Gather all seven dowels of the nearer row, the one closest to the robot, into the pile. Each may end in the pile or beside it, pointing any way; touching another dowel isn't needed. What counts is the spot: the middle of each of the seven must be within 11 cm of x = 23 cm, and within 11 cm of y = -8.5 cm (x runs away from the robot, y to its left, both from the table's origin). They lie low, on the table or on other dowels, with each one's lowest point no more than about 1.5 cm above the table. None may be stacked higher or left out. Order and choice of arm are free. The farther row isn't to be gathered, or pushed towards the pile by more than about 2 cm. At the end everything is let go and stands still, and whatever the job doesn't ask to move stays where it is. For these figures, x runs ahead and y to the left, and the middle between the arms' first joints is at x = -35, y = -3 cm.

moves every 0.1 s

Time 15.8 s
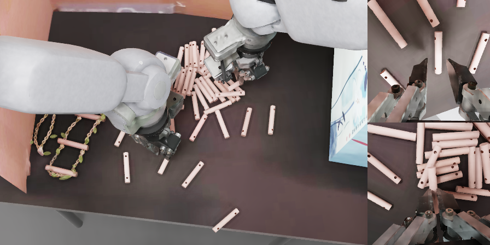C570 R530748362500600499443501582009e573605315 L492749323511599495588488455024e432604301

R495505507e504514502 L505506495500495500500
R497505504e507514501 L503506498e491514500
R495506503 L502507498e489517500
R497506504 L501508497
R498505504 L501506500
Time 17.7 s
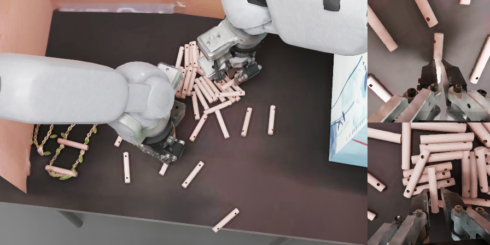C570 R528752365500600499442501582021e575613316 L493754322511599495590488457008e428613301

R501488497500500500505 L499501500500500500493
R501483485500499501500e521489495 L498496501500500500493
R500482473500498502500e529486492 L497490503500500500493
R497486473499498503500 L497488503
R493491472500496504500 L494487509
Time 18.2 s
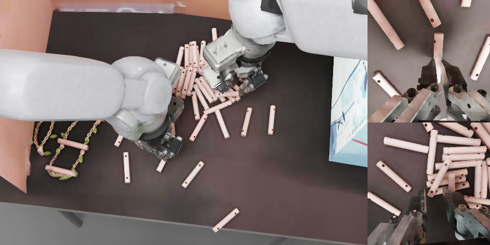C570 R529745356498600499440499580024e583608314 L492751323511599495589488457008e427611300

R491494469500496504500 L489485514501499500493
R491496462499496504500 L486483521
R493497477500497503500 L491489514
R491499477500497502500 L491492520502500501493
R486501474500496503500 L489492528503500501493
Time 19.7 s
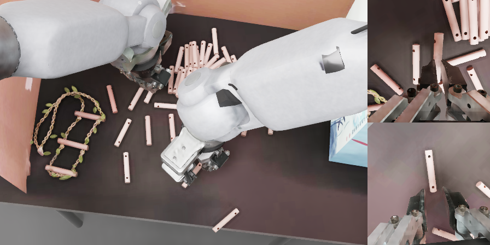C570 R509748320499600500422499563024e576609315 L485747358505600508590499457008e436611303

R490508491500498498500 L505507511
R490508491500498498500e489513503 L505507509502500500493
R494508495e496514502 L504507507
R496509496 L503507505
R499509498 L503507505
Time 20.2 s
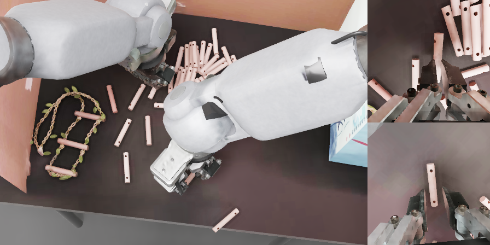C570 R507752317501600500421501561024e573613316 L487751361504599510590500457008e439614304

R499508499 L502505504
R499508500 L501505503
R500508500 L501507502
R500507499 L501506501
R500504499e503508500 L500503500
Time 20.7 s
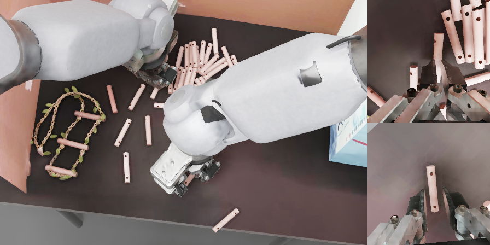C570 R507755317501600500421501561024e572616317 L488754362504599510590500457008e440617305

R499502499e503506500
hold
hold
hold
hold
R500502500500500500476 L500500501500500500517
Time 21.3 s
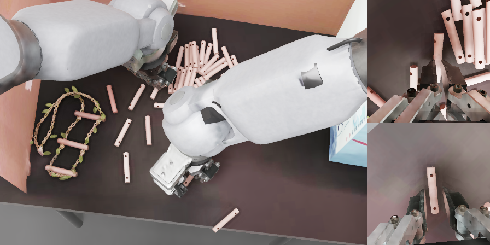C570 R507755317501600500421501561019e573617317 L488754362505599510590500457009e440617305

R500503500500500500476 L500500501500500500517
R500502500500500500485 L499494499500500500514
R500501500500500500492 L499488497500500500505
R501496501500500500492 L497477490501497499500
R503490502500500500492 L495470484501495498500
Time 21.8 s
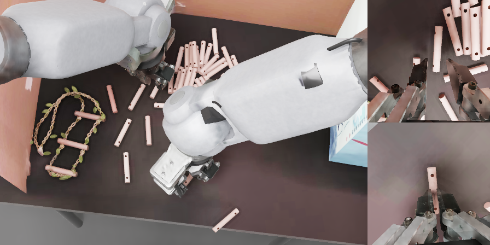C570 R507755317501600500421501561009e573617317 L486748360505599511592500460024e437612303

R503488503 L496474483501497498500
R506487509e513494497 L496479478502496497500e472483489
R511485514e517493496 L494481471502494497500e465485486
R513483518500502500492 L492480466502494496500
R508488513 L499487477502497497500
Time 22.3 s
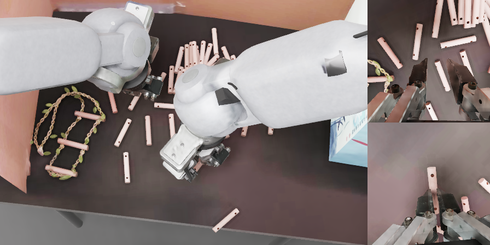C570 R511748322501600499421501562009e579613315 L483737349508598517595498469024e422603296

R509491519 L496493474502496498500
R514491526500502500492 L492495469503493497500
R517490533501503500492 L489496465502493497500
R513492534501503500492 L490502464503493497500e467510484
R511495536501503500492 L491507463504492496500e465517484
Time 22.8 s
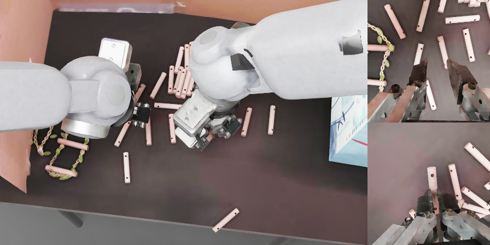C570 R516744335501600499423501564009e583610314 L478736336509596526598496482024e410602290

R507497529e505505499 L495509467501494496500
R504500529500503500492e501510501 L496512470502494497500
R499503531499504500492 L492515473506491497500
R496506533501504500492 L491522467505490497500
R493508527501503500492 L494521472504491497500e488529495
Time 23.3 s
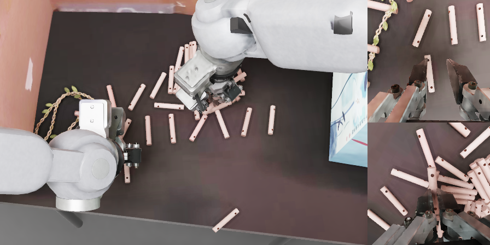C570 R517745351501600500427501568009e581614315 L474743324509592537600491496024e402611285

R495506514 L497514482502494498500e491521496
R495506510500502500492e496514502 L499512487501495499500
R494507509e497515502 L499512492502496499500
R494508508 L499513490501497499500
R495508506 L498511493
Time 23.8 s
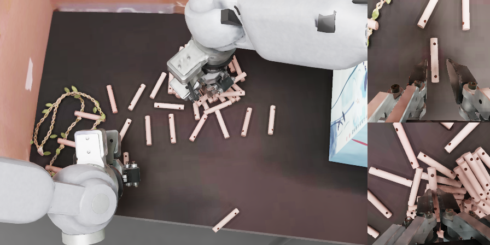C570 R514748356501600500429501570009e578620316 L473749319508591541599489504024e400619285

R497507504 L500509497
R497507503 L500508500
R497506503 L500507500
R498507502e501512500 L499507500
R499508501e502513499 L500508500
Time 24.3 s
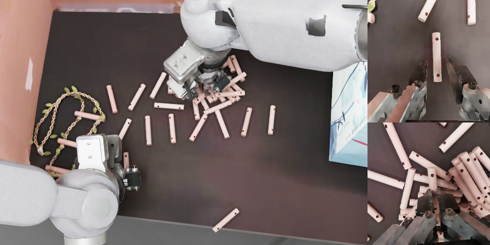C570 R513752357501600500428501570009e576623317 L473753318508591541599489504024e401622286

R498506499 L500506500e498508499
R500502500 L500503500e497506498
hold
hold
hold
hold
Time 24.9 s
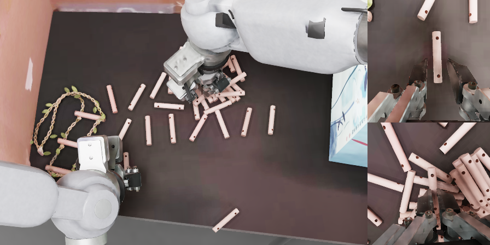C570 R513753357501600500429501570009e576625316 L474754318508591541599489504024e401623286

R500500500500500500516 L499502500500500500476
R500500500500500500516 L499503500500500500476
R500494497500500500513 L500502499500500500485
R500489495500500500505 L500501499500500500493
R501484486 L499494501500500500493
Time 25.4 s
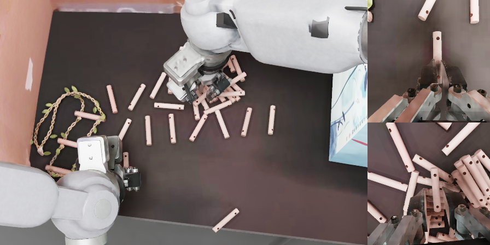C570 R513750355501600500429501570023e578623316 L473754318508591541599489504008e401623285

R502483477e520492495 L499486502500500500493
R502486469499501501500e523495494 L498478511499502503493
R502490464 L498475518498504505493
R502494473 L500479519500503504493e500486499
R501496475500500500500 L499483523499505506493e505488503
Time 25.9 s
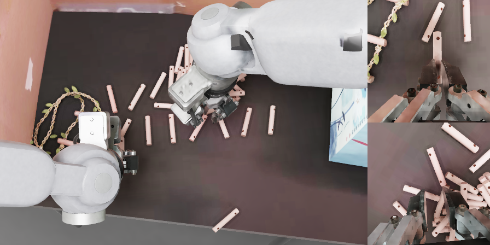C570 R515745342501600499430501571024e587620314 L471745323504593538600496499008e401616285

R502497474 L499484527497508509493
R502497474 L500482533499506508493
R504498474499501500500 L502485534498507507493
R504499471 L503489535496509509493
R502500476 L504490532499507507493e517496510
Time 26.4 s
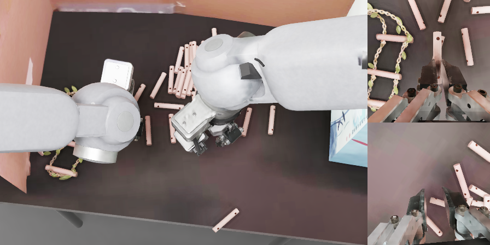C570 R517744329501600499431501572024e591619313 L471739338494595531598511484008e410609291

R502501475500501500500 L507493532498508506493e516501509
R504501473 L508498531495511507493
R503501476 L508496527497507504493
R503502477 L507498528497508503493
R503503474500501501500 L510501530495513504493
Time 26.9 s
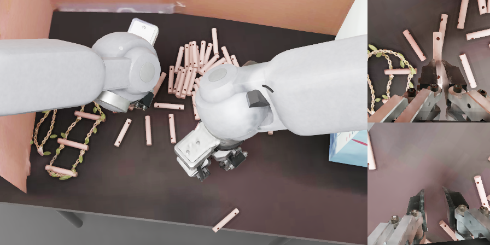C570 R519744318501600501432500573024e594619312 L475739350491597524592517464008e420609297

R504504468499501500500 L512503535496515503493
R504505468e501499499 L512505533495515501493
R503505471499501500500e496494501 L511507529495515498493e526499509
R504504474 L512507527496515496493e530493508
R504504477500501500500 L507507525498515496493
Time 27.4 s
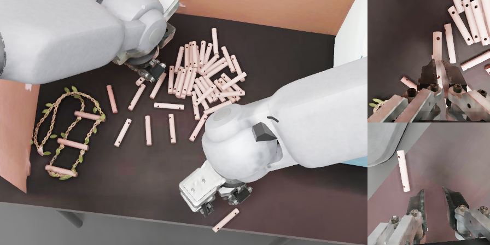C570 R520747304500600499434501575024e593617312 L483742364501599517577510437008e432610302

R505505480 L507508524498515495493
R507506482 L508511518498514494493
R506506483500500499500e477484505 L509511517499514493493e512509504
R504503490e479484504 L504506510500508495493e509503502
R504504493 L501506509501505497493
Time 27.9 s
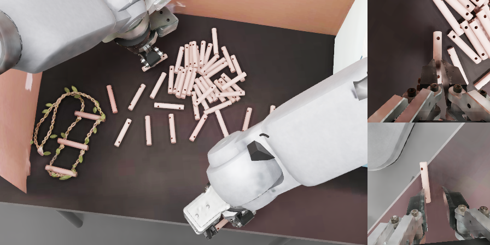C570 R522749297500600499435500576024e583609314 L486746372515598514561502421008e437614304

R503506493 L506507507500506497493
R502506491e484495503 L505507506500505498493
R501507494e479491504 L503507505
R503508500 L502506504
R503508500 L504507503
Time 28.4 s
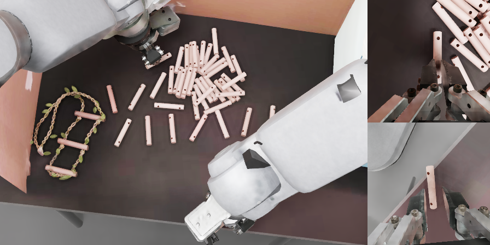C570 R522752294500600499435501576024e577607315 L488750375518597513557501418008e440618305

R501507500e484496502 L504505503
R500507500e481494502 L503506502
R502507503 L502507501e498510500
R502506502 L502506500e497509500
R501504500 L503502499
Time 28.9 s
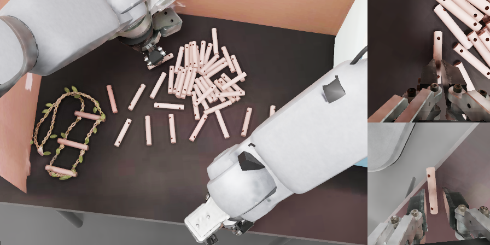C570 R522755294500600499435501576024e573607316 L488752376518597513557501418008e440621305

Re493497500
Re493496500
hold
hold
hold
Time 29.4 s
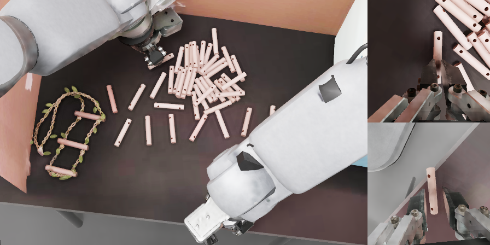C570 R522755294500600499435501576024e571606316 L489752376518597513557501418008e440621305

R501502500500501500476 L500500499500500500515
R501503500500501500476 L500500500500500500515
R501502499500501499485 L499493499500500500512
R501501500500500500492e491495500 L499487498
R501494502500500500492e492487498 L496479492
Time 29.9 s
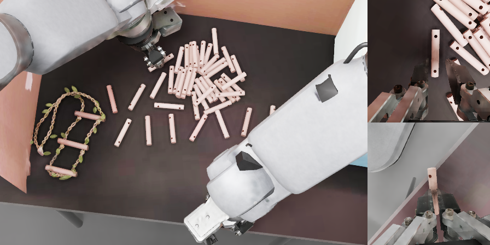C570 R522755294500600499435501576009e570605315 L488749374518598513557501418022e439618305

R502488505500500500492 L494476485500500501500
R502483518500499500492 L492478479499500501500
R503482529 L493481476498500501500
R503484533502499500492 L493486479
R503488534 L494488482499501501500
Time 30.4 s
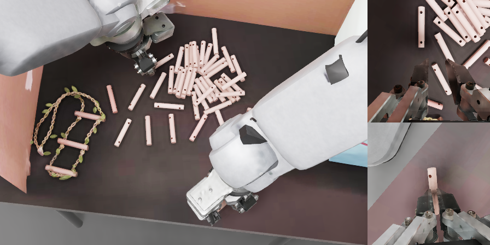C570 R523748303500600498433502575009e571596313 L484740365516598511557500418022e431607301

R504491536501498500492 L493490481
R504491542502498500492 L492490481499500502500
R504494529e513501498 L495494487e504482497
R503495529501499500492e517506500 L496494487e506481497
R502496531499498500492 L491492485500500502500
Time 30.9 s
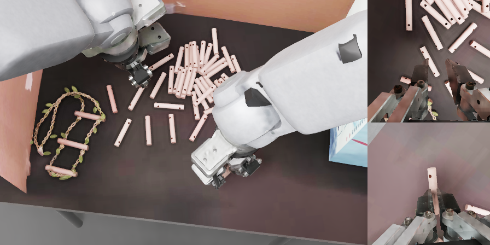C570 R524745318501600498430502571009e574594312 L481737357514599510557500418022e430600299

R502495540501498500492 L489492482499500502500
R503496541502498500492e510507501 L492492481499500502500
R504497541501498500492e512512502 L491493481499500502500e501482494
R501499534500499501492 L493494483e505482495
R502500535501498501492 L491494484499501502500
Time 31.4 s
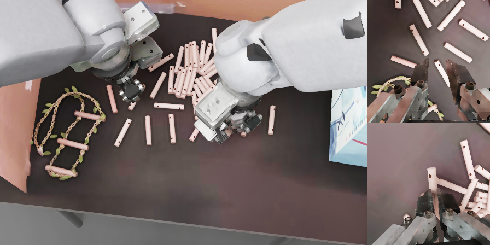C570 R525744337501600499427501568009e577597313 L478733347511599508557500418022e428592296

R503500536501497500492 L491494482498500503500
R504501530e506514503 L493495486
R503502530500498500492e508518503 L493495486
R501503533499497502492 L491495484499500502500e505484494
R501501527 L495496488e511485497
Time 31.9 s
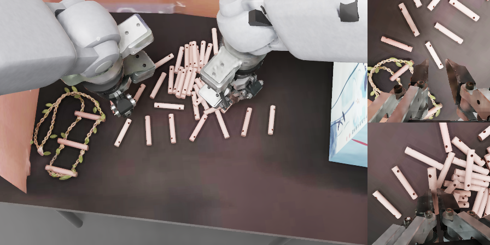C570 R526744352501600499423501564009e577603314 L474731339508600506557500418022e428587293

R502503525501498500492 L495496490499501502500
R501505527500496500492 L493496487499500502500
R503506532501497500492e500522504 L493496485498500502500
R504507528501497499492e503524503 L493496487498500502500
R500505516 L495498492e508491498
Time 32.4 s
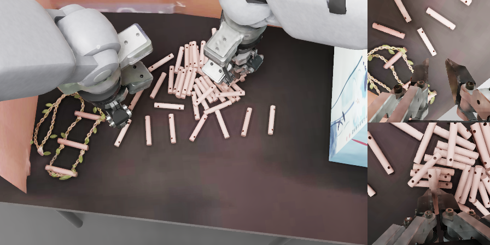C570 R527747365502600499419502558009e576611316 L472729333505600503557500418022e430583292

R499505513500499501492 L496498494500499502500e511491498
R499506513 L496498494
R501506513 L496498494499500502500
R500504507e503511500 L497499496
R500504506e505512500 L499499498
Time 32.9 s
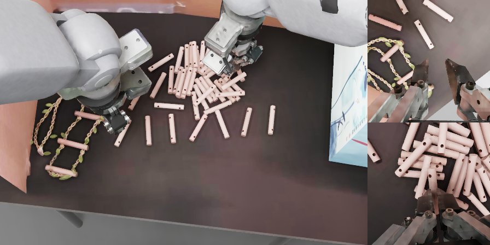C570 R527749370501600500418502557009e575616316 L471729331502600502557500418022e432580291

R498505504 L498498497499500501500
R500506506 L498498496e508495499
R501505505 L498499498e509495499
R500506503 L498499498500500501500
R499506502 L498499497499500502500
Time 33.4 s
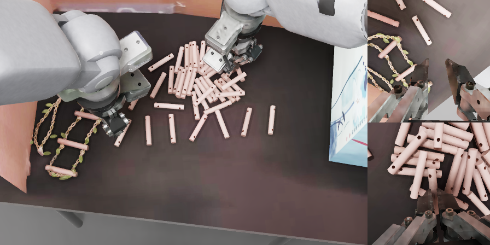C570 R527752372501600499418501558009e574619317 L470729329501600501557500418022e434578291

R499505502e504511499 L499499498
R499503501e506509499
R498501500
hold
hold
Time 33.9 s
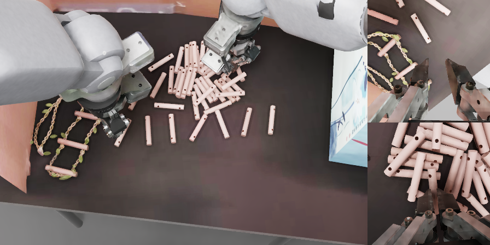C570 R526753372501600499418501557009e575622317 L470728328500600500557500418022e435578291

R501500501500499500514
R501500500500499500514
R500500500500500500511
hold
hold
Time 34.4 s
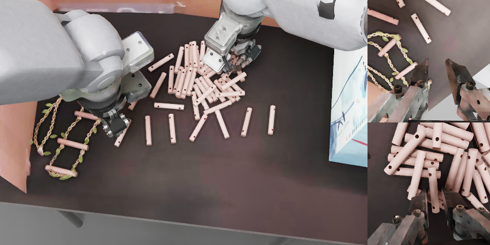C570 R527753372501600499418501557021e576621317 L470728329500600500557500418022e435578291

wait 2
R500490499
R500481498
R500469494
R500463488
R500462481e527476491
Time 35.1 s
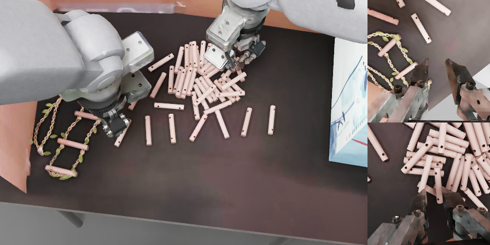C570 R527741368502600499418502557021e581613315 L470728329500600500557500418022e435578291

R500464476e528478489
R498471476
R498474480
R500479487
R500482494
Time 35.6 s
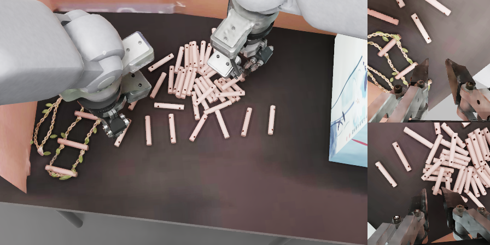C570 R528728359501600499418501557021e590605312 L470728329500600500557500418022e435578291

R500490498
R499496500
hold
hold
hold
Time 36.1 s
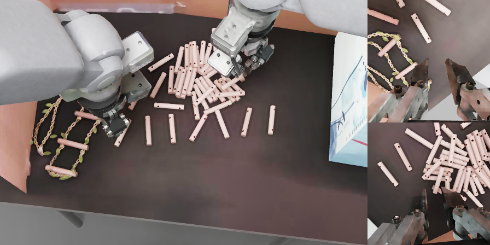C570 R528727358501600499418501557021e590604311 L470728329500600500557500418022e435578291

hold
hold
hold
hold
hold
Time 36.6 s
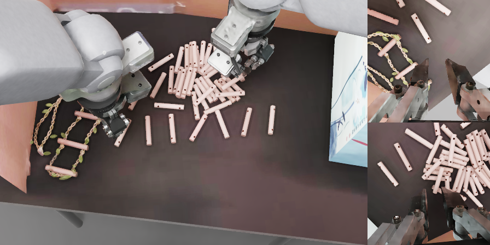C570 R528727358501600499418501557021e590603311 L470728329500600500557500418022e435578291

hold
hold
hold
hold
hold
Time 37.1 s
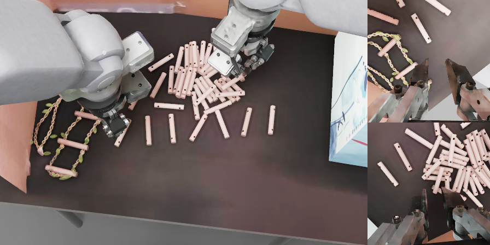C570 R528727358501600499418501557021e590603311 L470728329500600500557500418022e435578291

done
